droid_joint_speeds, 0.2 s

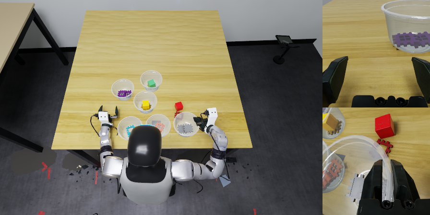R joints -17 -54 -33 -13 62 74 25, 300 -234 120, 71 48 -52, 32 -88 -36, 10. L joints -22 20 17 23 -14 -10 -15, 380 276 46, 100 5 -6, 4 -100 -6, 82. Camera -119 -49 1028, 46 1 -89, 4 -100 1

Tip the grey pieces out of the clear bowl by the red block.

[-1.01, -0.41, 1.00, 0.46, -0.62, -0.37, -0.14, 0.95, 0.00, 0.00, 0.00, 0.00, 0.00, 0.00, 0.00, 0.00]
